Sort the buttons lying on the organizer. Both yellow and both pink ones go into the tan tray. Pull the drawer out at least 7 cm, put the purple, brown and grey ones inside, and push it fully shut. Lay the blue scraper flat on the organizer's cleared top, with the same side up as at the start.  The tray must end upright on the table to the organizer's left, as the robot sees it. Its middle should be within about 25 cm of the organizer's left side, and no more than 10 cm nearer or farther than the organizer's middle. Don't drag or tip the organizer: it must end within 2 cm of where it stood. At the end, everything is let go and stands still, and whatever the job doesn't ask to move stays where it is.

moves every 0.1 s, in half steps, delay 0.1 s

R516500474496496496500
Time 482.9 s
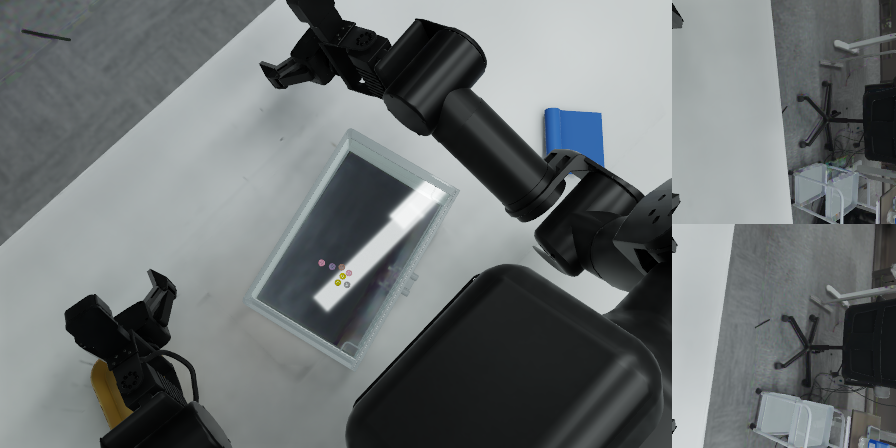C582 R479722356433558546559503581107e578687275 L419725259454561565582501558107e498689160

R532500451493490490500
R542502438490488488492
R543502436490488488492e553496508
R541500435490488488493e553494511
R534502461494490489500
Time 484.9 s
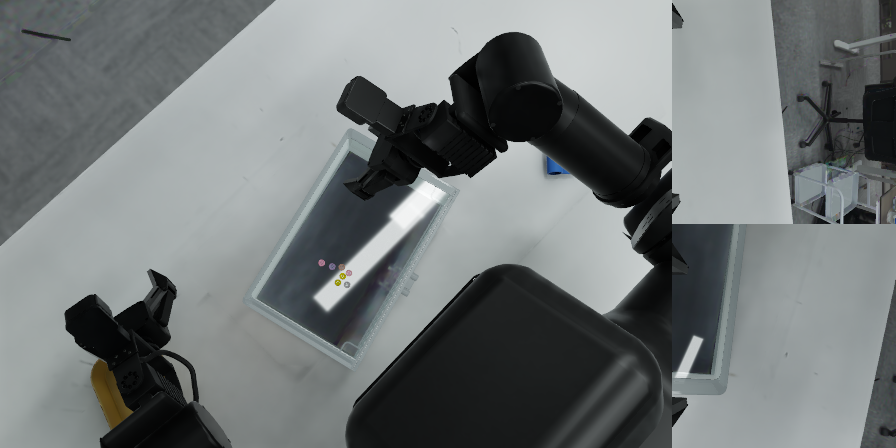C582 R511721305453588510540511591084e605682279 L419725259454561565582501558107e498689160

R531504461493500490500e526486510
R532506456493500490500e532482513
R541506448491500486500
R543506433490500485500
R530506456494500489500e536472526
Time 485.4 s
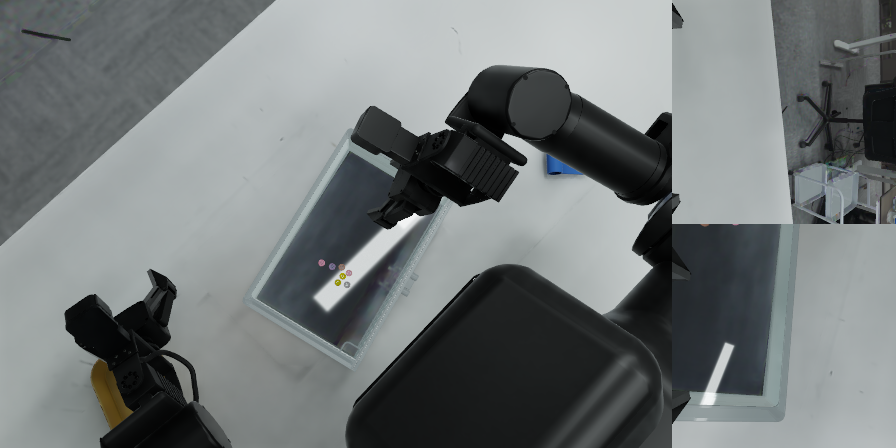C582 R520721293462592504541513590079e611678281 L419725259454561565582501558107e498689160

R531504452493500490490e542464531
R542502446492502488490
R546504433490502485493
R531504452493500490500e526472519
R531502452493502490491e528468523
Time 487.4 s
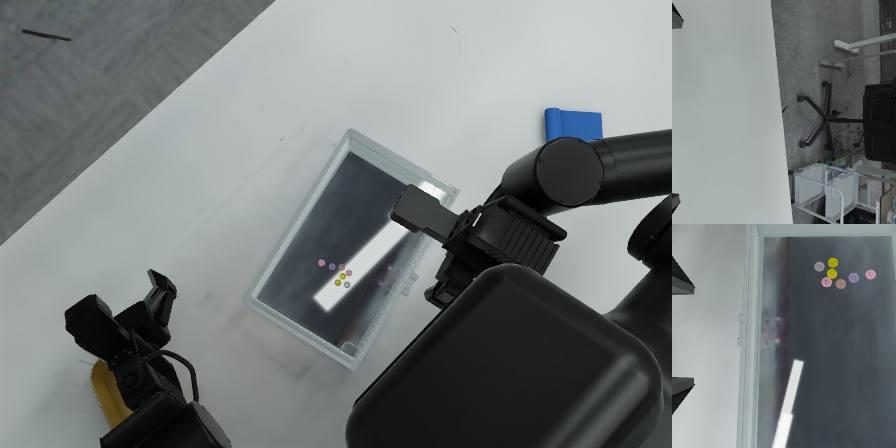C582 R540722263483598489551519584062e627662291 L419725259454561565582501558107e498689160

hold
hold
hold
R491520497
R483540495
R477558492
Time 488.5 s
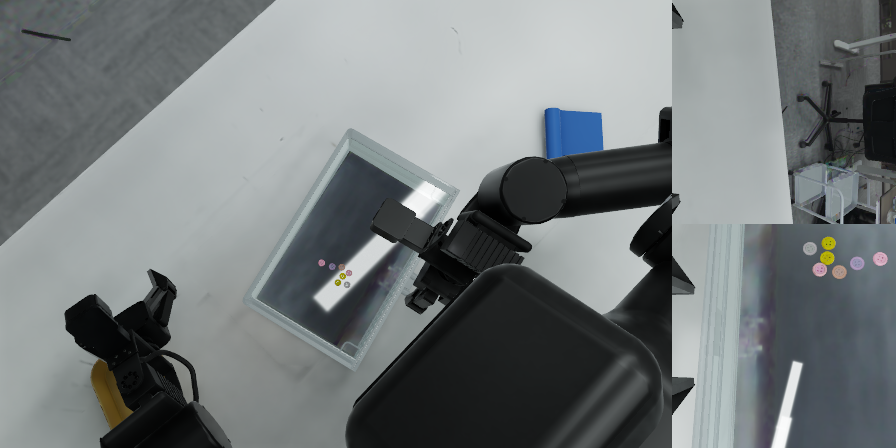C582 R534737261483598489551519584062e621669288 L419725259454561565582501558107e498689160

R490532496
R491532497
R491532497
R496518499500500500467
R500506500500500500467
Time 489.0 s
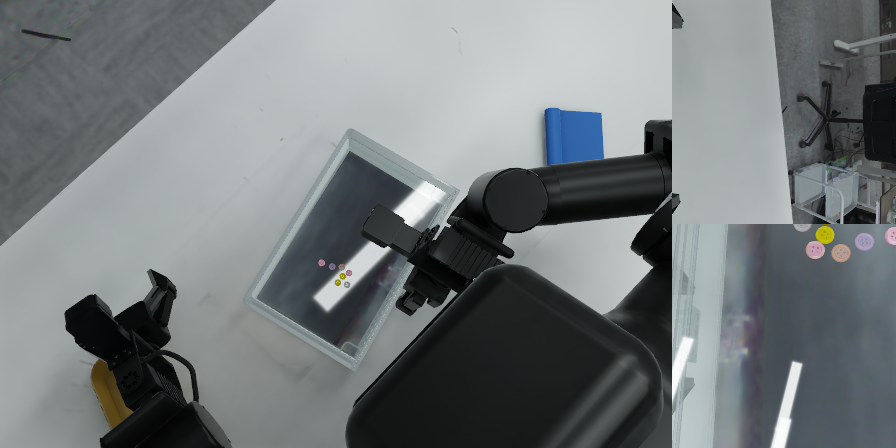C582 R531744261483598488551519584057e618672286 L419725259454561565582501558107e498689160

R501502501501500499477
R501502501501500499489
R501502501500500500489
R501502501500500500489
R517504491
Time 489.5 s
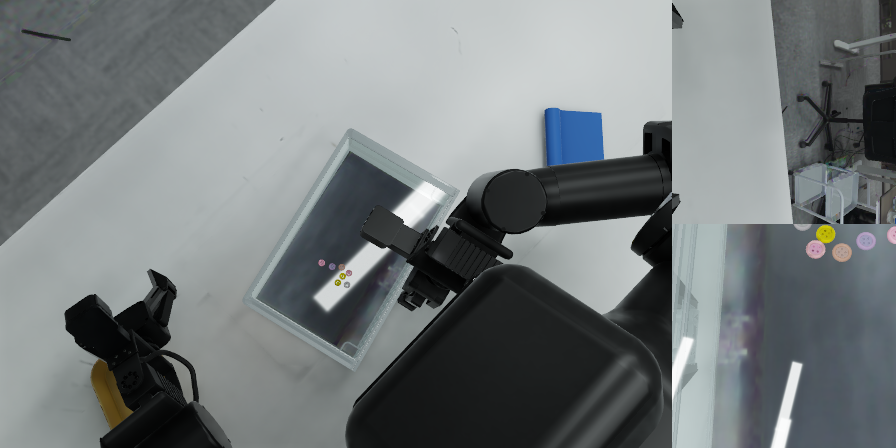C582 R531745261483598488551519584041e618672286 L419725259454561565582501558107e498689160

R533504482
R547504473
R553504470
R554504468
R555504467
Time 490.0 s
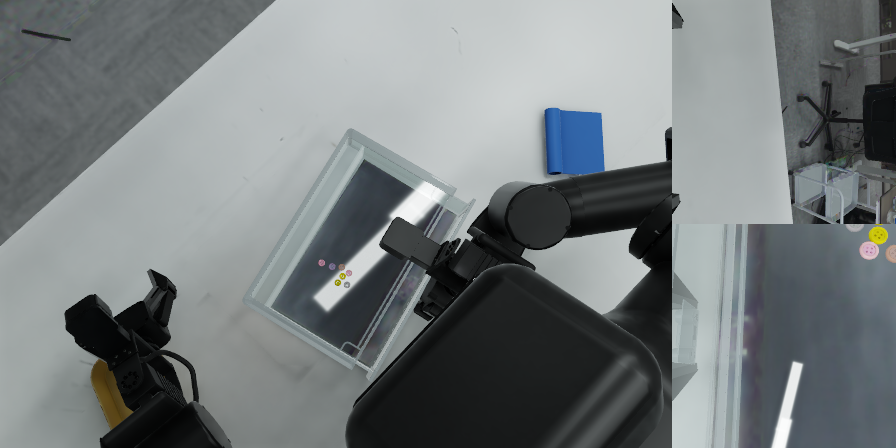C582 R538745256482598489551519584041e624668284 L419725259454561565582501558107e498689160

R555504467
R557504468
R554504468
R553504470
R535504480500500497519
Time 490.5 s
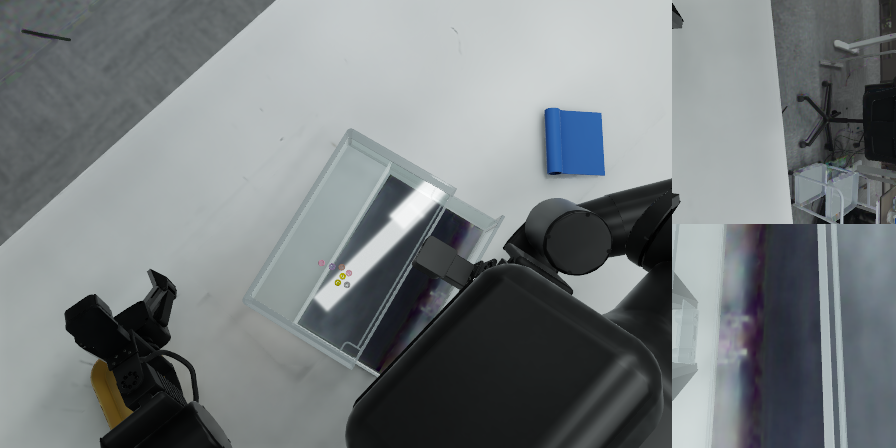C582 R549745250482598489551519584041e632662283 L419725259454561565582501558107e498689160

R521504489498500496519
R506502497499500499515
hold
hold
hold
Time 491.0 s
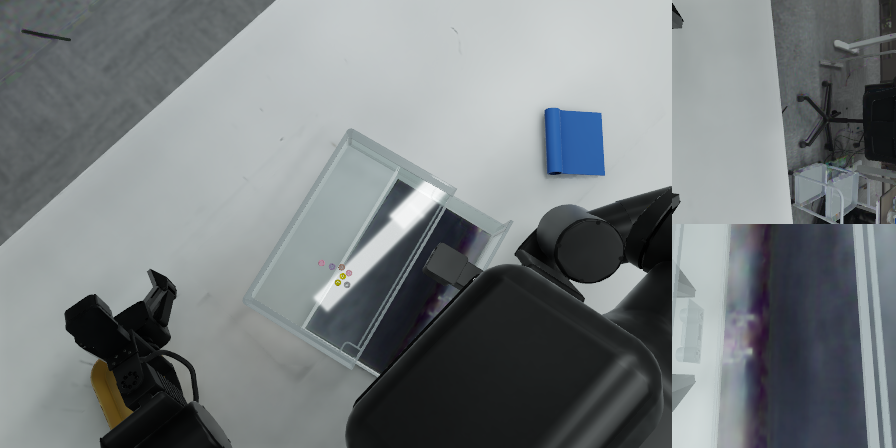C582 R553745248483598489551519584058e634659283 L419725259454561565582501558107e498689160

hold
R504482501
R507462504
R507436507
R509420511
R507428510
R507444507
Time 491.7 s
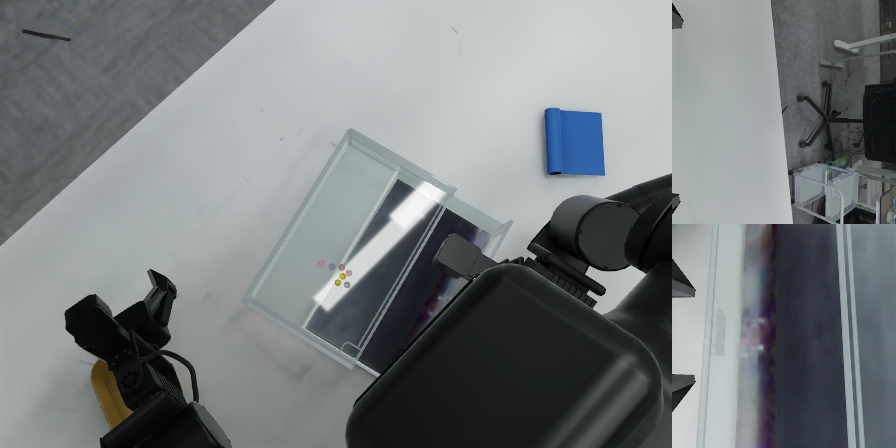C582 R555732250483598489552519584058e637653288 L419725259454561565582501558107e498689160

R504470501
R500490500
hold
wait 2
R511498524501510496500 L530500506491502495490
R522498547503518491500 L560498509483504489490
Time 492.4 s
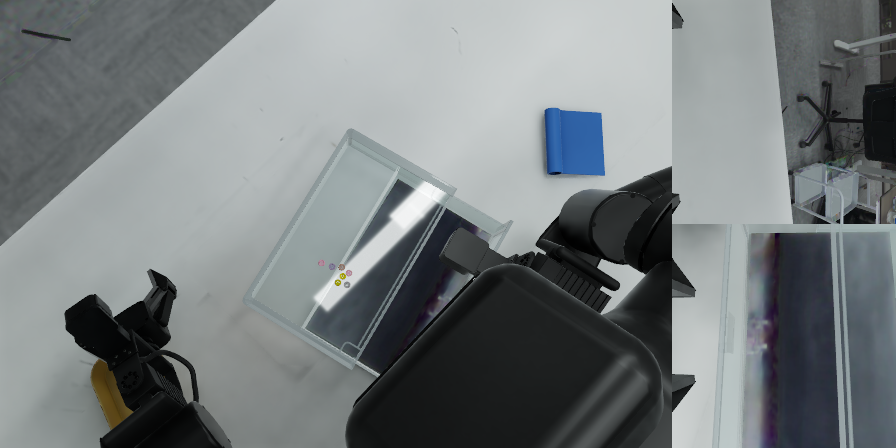C582 R556727251484598489553518583058e637648292 L420726259454562564582501558106e497689161

R523500543504514493500 L553490516487504493492
R523500540504514493500 L552490518487504493484e479502513
R526498546503520491500 L564496513481504488486e478502523
R530498555503522491500 L569490517480508489490
R522500535501512493500 L544488517490504493500
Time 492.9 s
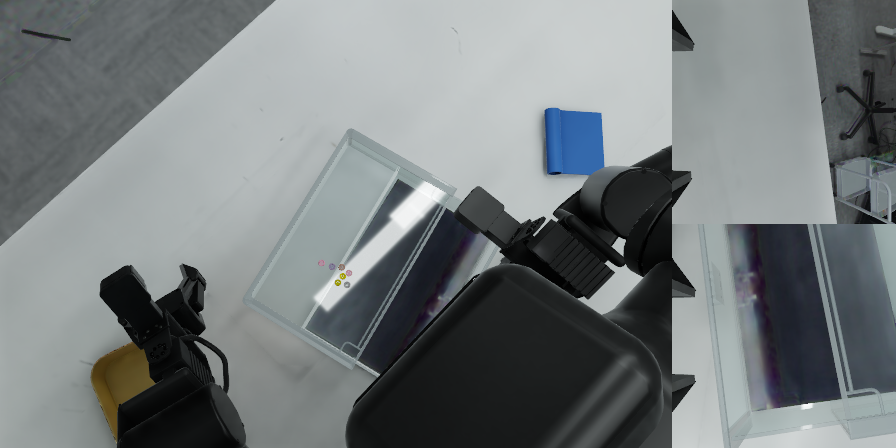C582 R561727263488599494567512573058e637637300 L435726261463576553584502555085e495690165

R524500533503510491495 L546488518490504493486
R526500546503518491495 L560496512481504491486
R530500558504520490500 L574490523481506488490
R524500536503512491500 L540494510486504492500e421492509
R524500536503512491500 L541492503478502491486e420490521
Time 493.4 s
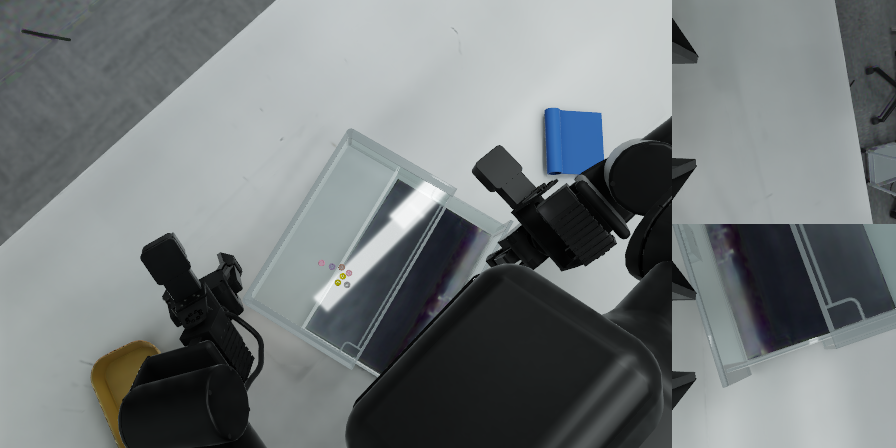C582 R566727275494600497578506562054e630622312 L450726265471584546586502551071e492690173

R526500546503518491500 L558490505476502488486e441490540
R531500561504518490500 L577490509471504484491e447490549
R521500542503512494500 L558494508476504488500e433484525
R520502546505512494500 L560496506476506488486e343446499
R524502550503518491500 L558500505476508491486
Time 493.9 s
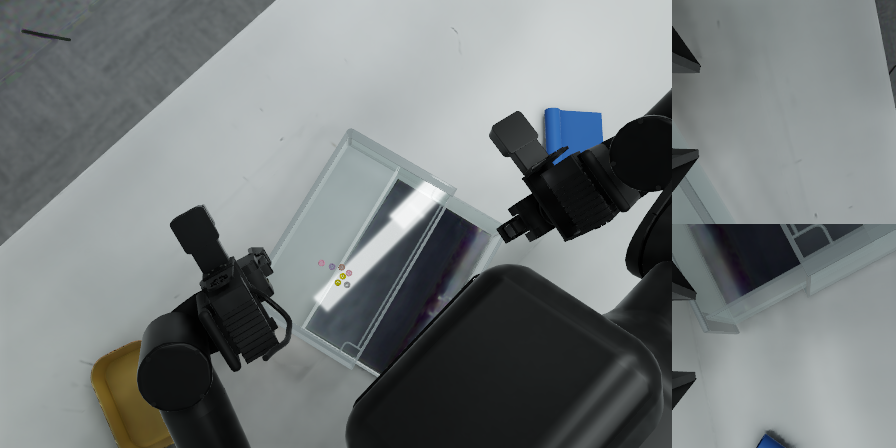C582 R572727285501600498586500551054e621610319 L465724268482593533587499549056e477686178

R528502564504522490500 L555504499473508497490e327396539
R517502546505514494500 L526502502483506503500e398426542
R516504545505512494485 L524496509486508503486
R523506549503518491485 L553494511480506492486
R525506561505522491490 L567494516478506491491
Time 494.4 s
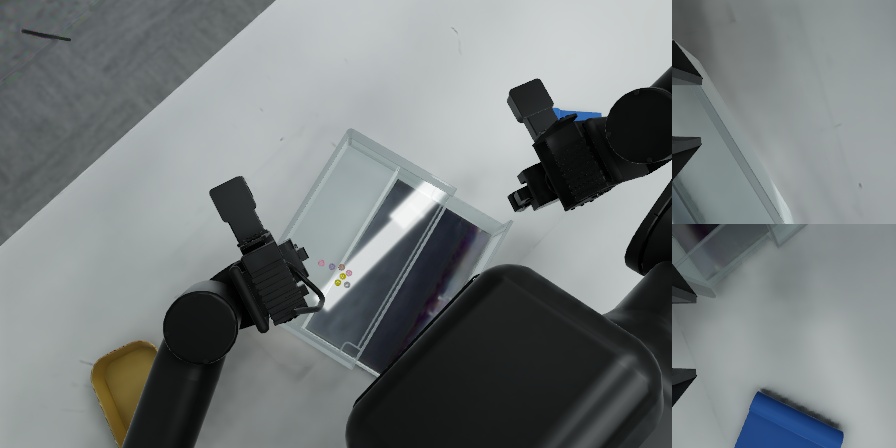C582 R578728296508600499593493536046e618604320 L479725268491598515589501545036e449670186

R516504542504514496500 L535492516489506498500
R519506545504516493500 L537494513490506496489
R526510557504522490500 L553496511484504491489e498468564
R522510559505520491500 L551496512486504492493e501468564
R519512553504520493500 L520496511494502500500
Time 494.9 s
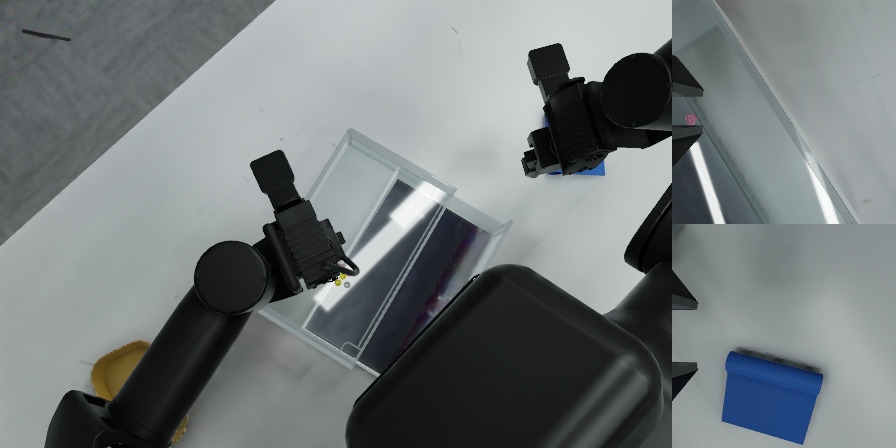C582 R584730309516599500597485520040e618602320 L493724271500600501591500542022e445662201

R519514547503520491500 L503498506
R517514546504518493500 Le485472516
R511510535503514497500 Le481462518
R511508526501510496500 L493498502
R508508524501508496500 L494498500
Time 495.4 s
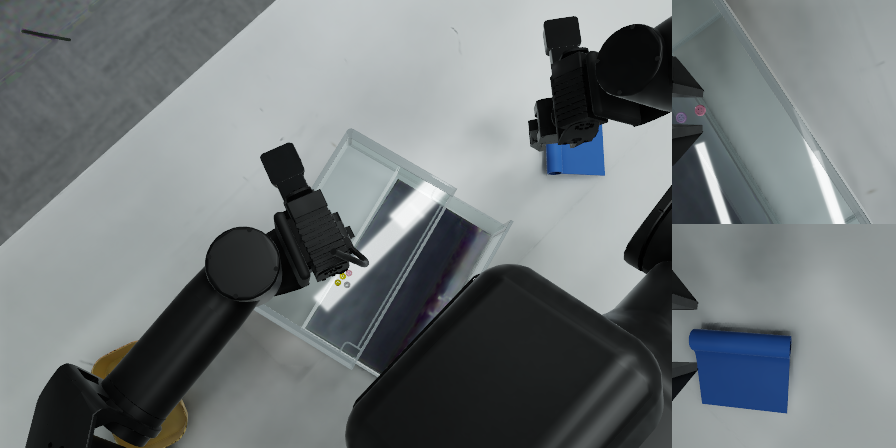C582 R589733319522598500598478504040e621604319 L495724272499600500591501541021e443656207

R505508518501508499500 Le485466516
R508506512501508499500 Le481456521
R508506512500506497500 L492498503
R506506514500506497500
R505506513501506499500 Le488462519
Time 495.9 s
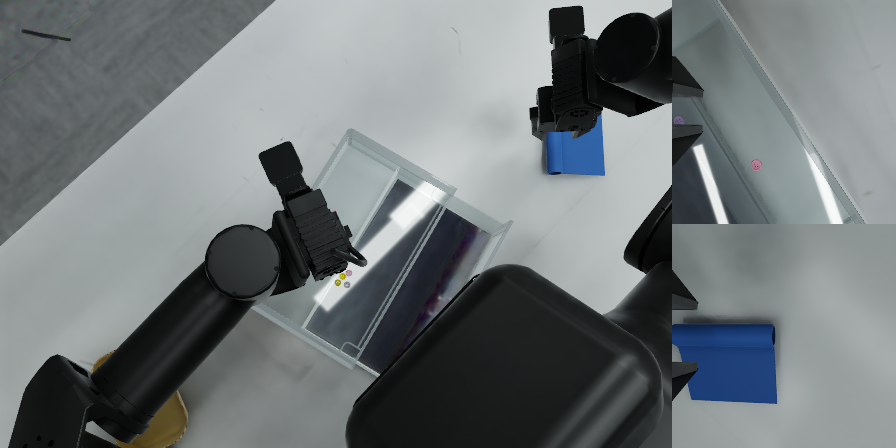C582 R591734323524597499597476498040e622607318 L494723272499600500591501541021e442652209

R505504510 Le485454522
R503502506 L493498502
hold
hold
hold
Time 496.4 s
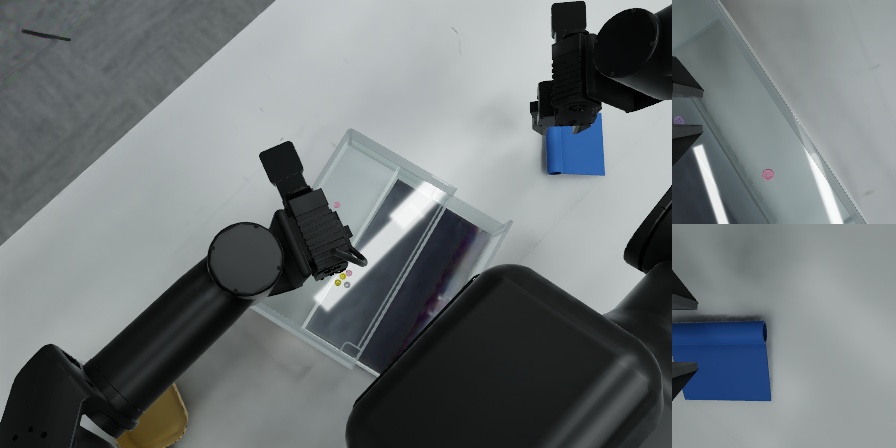C582 R591735325525597499597475496040e622608318 L494724272499600500591501541021e440647211

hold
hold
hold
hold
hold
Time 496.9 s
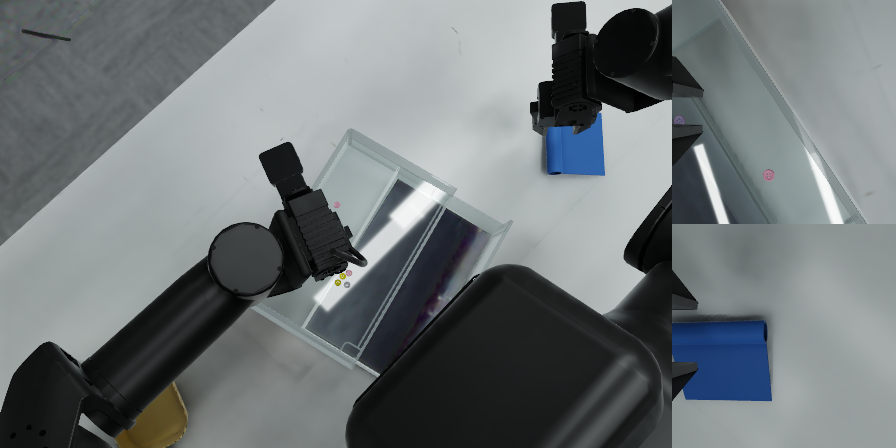C582 R592735325525597499597475496040e622608318 L494724272499600500591501541021e440647211

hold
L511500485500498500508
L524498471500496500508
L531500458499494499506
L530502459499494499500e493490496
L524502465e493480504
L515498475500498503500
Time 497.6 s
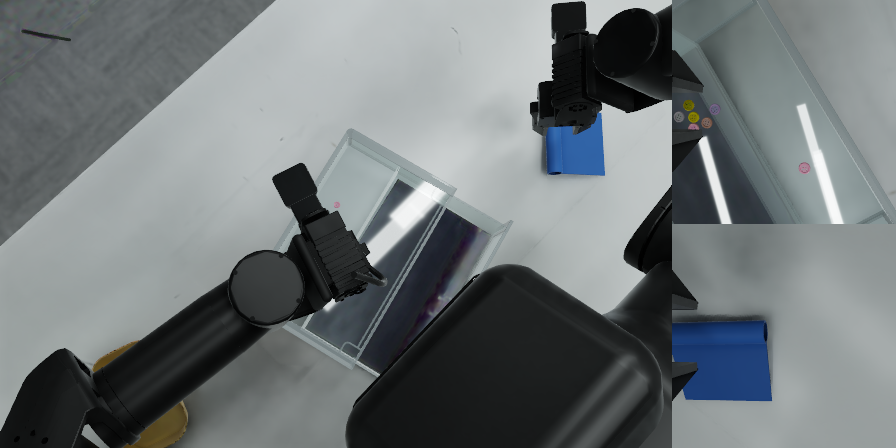C582 R591735325525597499597475496040e622608318 L501723265500600499589500546029e439647209

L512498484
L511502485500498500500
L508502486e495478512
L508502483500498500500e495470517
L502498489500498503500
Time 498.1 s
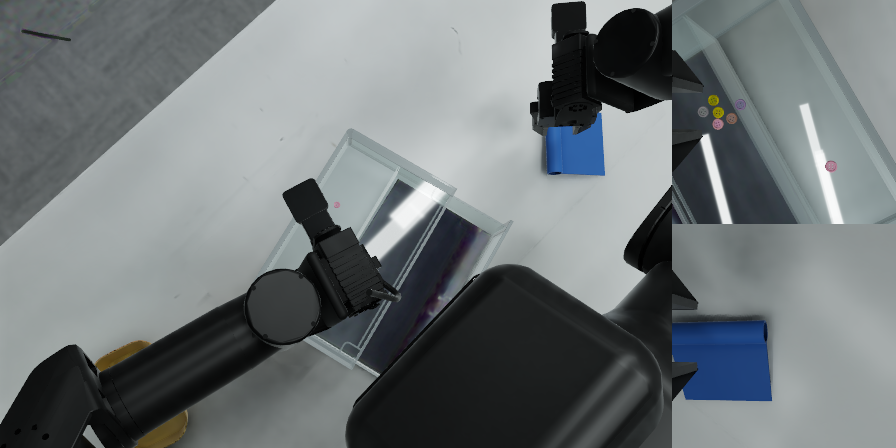C582 R591735325525597499597475496040e622608318 L504723260500600500588500548029e439645210

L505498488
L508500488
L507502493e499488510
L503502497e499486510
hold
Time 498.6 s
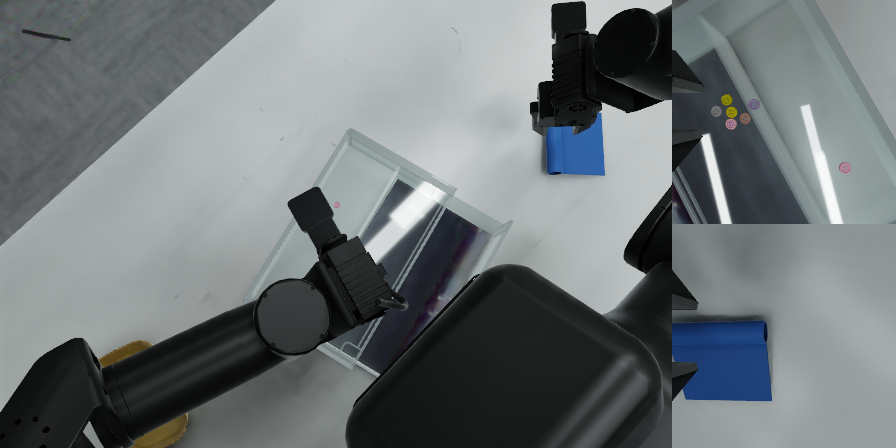C582 R591735325525597499597475496040e622608318 L506723258500600499587501548029e438643212

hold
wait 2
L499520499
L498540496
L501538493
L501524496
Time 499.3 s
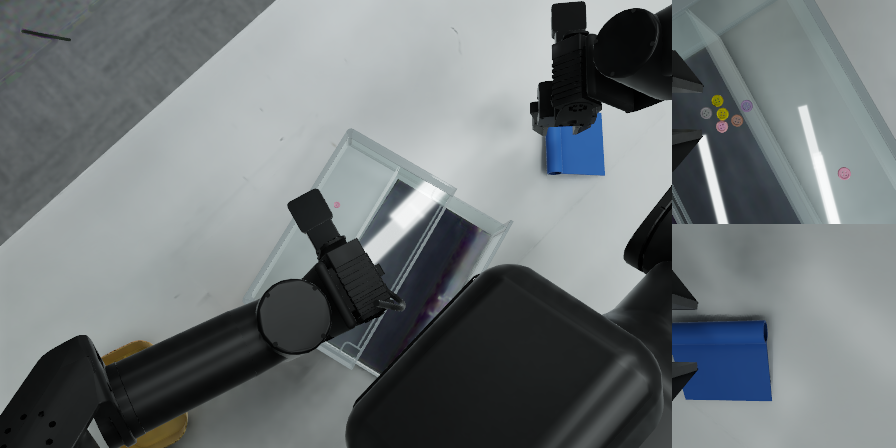C582 R591735325525597499597475496040e622608318 L505727258499600500587501548029e439643212

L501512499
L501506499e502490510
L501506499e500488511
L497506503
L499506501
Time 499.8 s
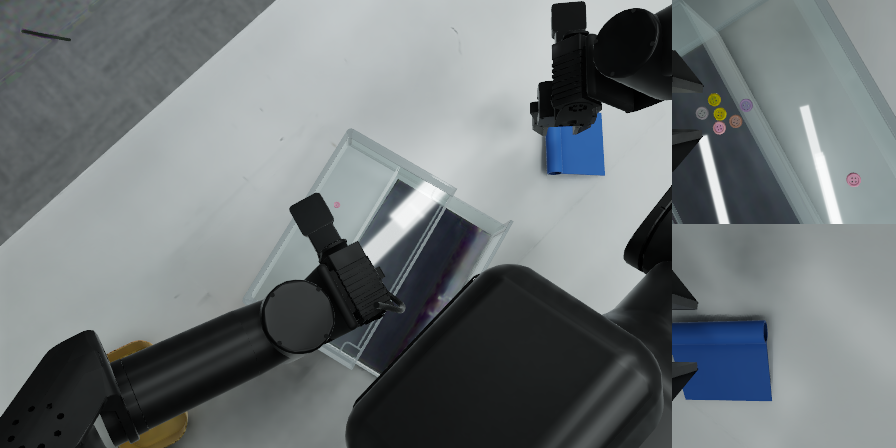C582 R591735325525597499597475496040e622608318 L505730258499600499588501548029e440643213

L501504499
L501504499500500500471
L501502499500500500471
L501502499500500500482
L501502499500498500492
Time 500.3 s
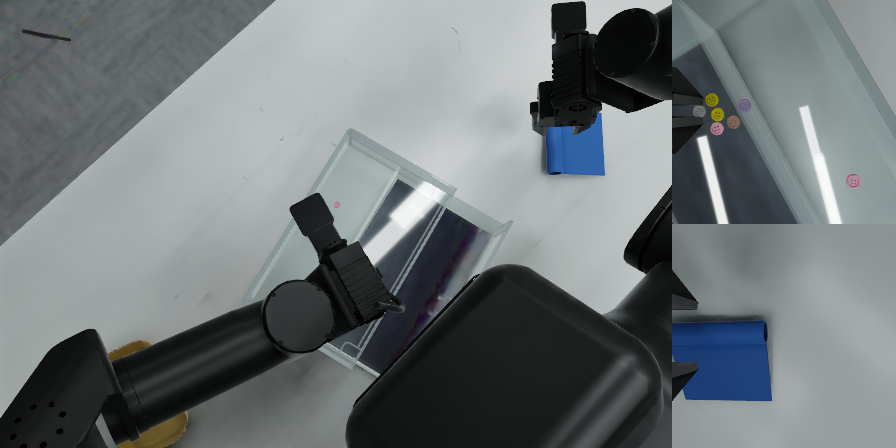C582 R591735325525597499597475496040e622608318 L505731258499600499588501548009e440643214

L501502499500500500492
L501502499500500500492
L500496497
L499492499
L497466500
